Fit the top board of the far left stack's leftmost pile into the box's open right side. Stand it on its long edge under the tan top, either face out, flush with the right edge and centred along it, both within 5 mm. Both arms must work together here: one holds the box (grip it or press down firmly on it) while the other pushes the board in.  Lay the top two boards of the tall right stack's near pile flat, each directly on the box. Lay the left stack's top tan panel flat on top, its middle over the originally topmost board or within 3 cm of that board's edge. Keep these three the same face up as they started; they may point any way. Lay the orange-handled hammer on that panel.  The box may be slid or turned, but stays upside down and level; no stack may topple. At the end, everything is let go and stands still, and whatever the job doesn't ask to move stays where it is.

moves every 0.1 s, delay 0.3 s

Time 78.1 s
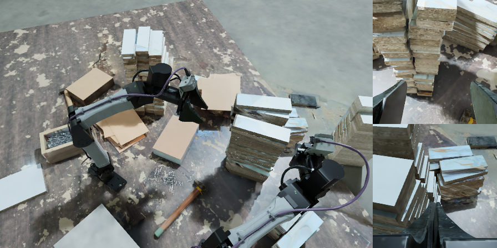C554 R594676358514509599599502486000 L517675387595517472472496404066

L500488499502500495500
L500488499502500495500
L499489499502500495500
L499490499501500496500
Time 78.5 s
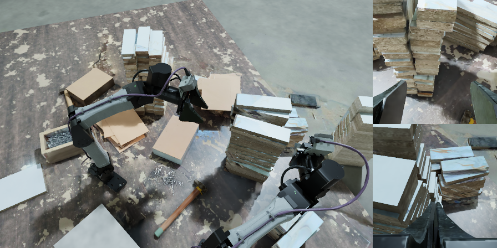C554 R594676358513509599599502487000 L517674387595516472472496404066

L499491499501500496500
L499492499501500497500
L500493499501500497500
L500493499501500497500
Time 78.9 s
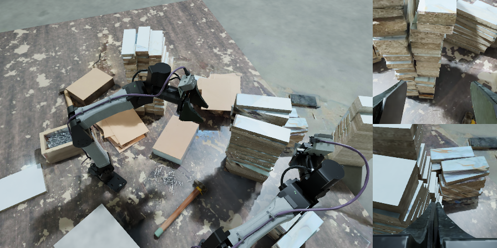C554 R594676358513509599599502487000 L517673387595515472472497404066

L500493499501500497500
L500493499501500497500
L500493499501500497500
L499493499501500497500
L499495499
L499497499
R500502500
R500502500 L501502499
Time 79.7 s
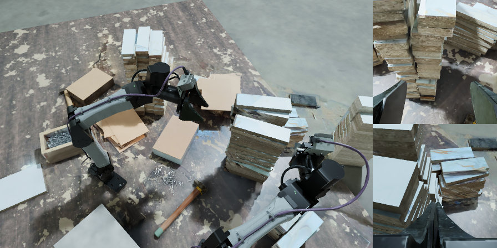C554 R594676358513509599599501487000 L517672387595513472472499404066

R500502500 L501502499
R500502500 L501502499
R500502500 L501502499
R500502500 L501502499
R500502500 L501502499
L501502499
R500502500 L501502499
R501502500
R501503504500502500500
R502503507501503500500
R498501511501504500500
R496498513502505499500
R493500513501506499500
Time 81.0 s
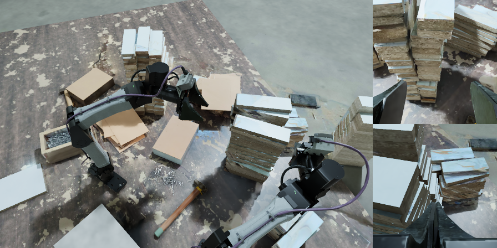C554 R593676359512509599599502488000 L517671387595512472472499404066

R491501511501506499500
R489501507501506499500
R486498504502506498500
R482501502500505500500
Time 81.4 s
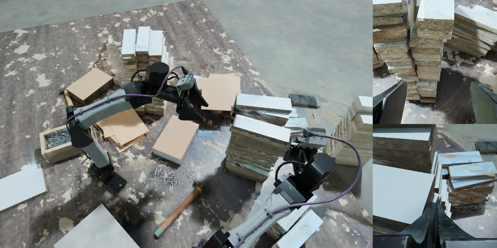C554 R589676364511509599599503489000 L517671387595512472472499404066

R479506501498505502500
R480507501498505502500
R480509501497505502500
R483508501498504502500
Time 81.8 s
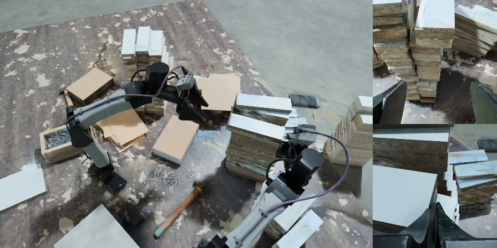C554 R583676367512509599599502488000 L517671387595512472472499404066

R485507500498504502500
R490507499498503502500
R492506498498503501500
R496506496499503501500
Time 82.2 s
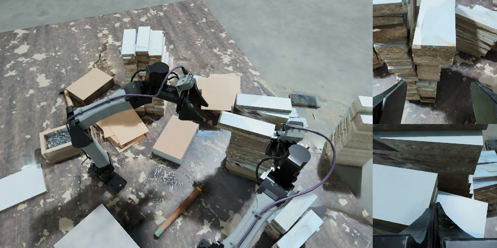C554 R575677369511510599599503488000 L517671387595512472472499404066

R498506495499503501500
R500501497500502499500
R502496499502501497500
R502496499502501497500
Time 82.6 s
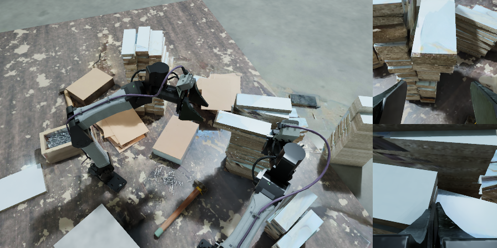C554 R574678370511511599599503488000 L517671387595512472472499404066

R503496499502501497500
R503496499502501497500
R503496499502501497500
R503496499502501497500
R503496499502501497500
R503496499502501497500
R503496499501501498500
R502497499
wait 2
